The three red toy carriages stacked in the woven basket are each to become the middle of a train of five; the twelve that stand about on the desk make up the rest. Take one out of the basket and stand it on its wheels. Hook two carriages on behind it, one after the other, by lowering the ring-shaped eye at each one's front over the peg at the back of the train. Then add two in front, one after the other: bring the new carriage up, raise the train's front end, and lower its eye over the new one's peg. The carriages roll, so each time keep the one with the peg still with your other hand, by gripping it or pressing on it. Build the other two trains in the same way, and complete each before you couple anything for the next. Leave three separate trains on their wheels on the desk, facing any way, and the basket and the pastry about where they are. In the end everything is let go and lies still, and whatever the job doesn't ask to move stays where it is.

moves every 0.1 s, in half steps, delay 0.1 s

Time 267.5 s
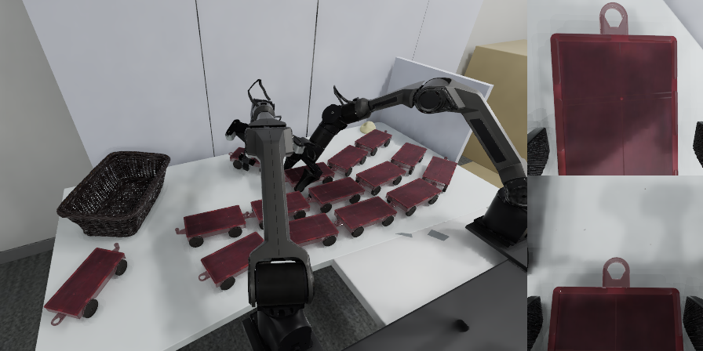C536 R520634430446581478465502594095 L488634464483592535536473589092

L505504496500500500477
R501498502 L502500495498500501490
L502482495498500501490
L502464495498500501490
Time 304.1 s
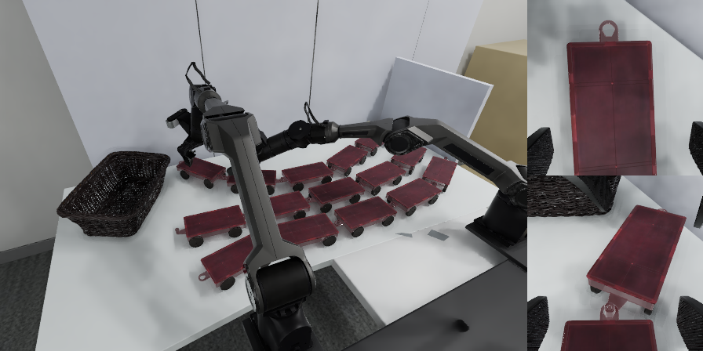C536 R473619433412547506508502600086 L447619445478594525551489585093

R493464494 L493484492
R493464494 L492484495
R494466496 L492484495
R494472496 L492486495
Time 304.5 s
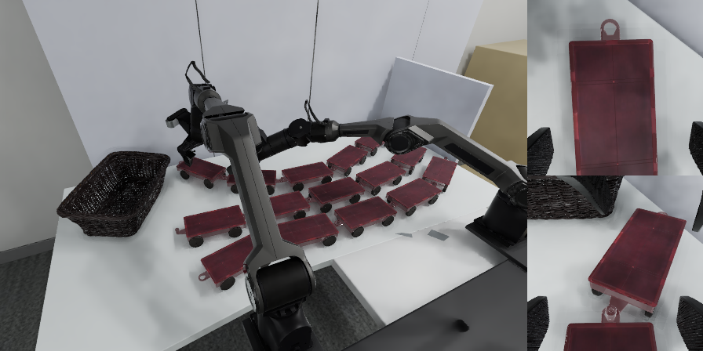C536 R473618432411546506507502600086 L447619444479595525551489585093

R497484497 L495488498
R497496497 L497492499
hold
hold
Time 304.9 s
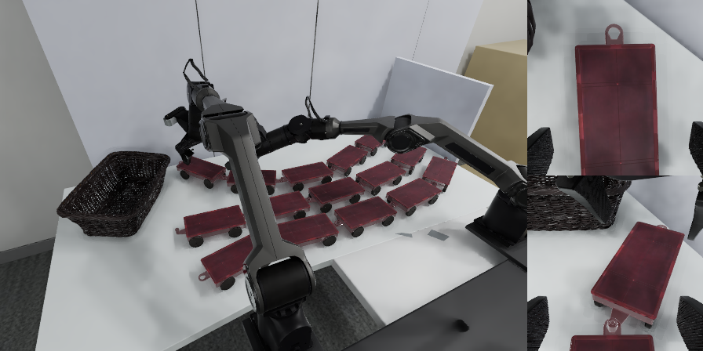C536 R472614432410544506507502600086 L446617444478594525550489586093

R502508499
R502508499
R502508499
R501508502
R500508500
R500506500
R501504502
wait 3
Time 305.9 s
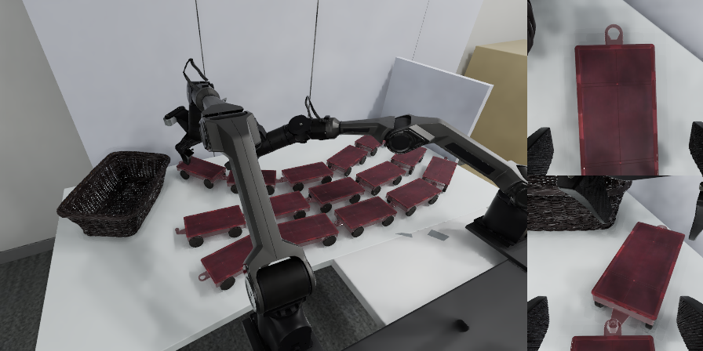C536 R472614432411544506507502600086 L446617444478594525550489586093

hold
hold
hold
hold
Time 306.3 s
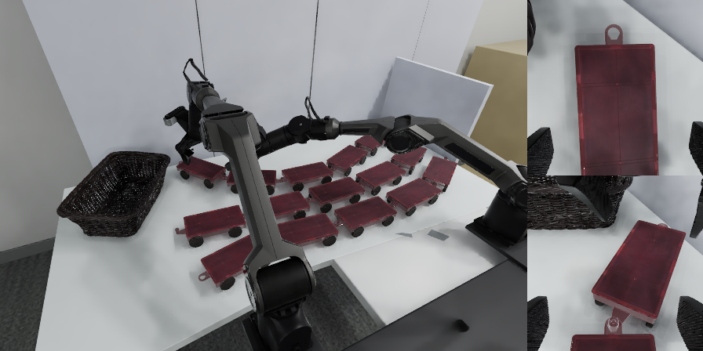C536 R473615432411545505507502600086 L446617444478594525550489586093

hold
hold
hold
hold
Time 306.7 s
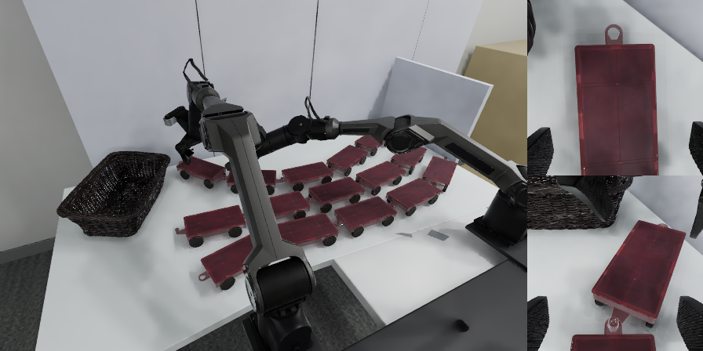C536 R472615432411545505507502600086 L446617444478594525550489586093

hold
hold
hold
hold
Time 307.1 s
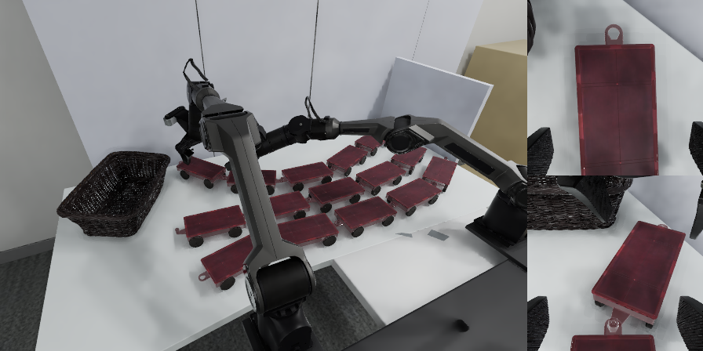C536 R472615432411544505507502600086 L446617444478594525550489586093

hold
hold
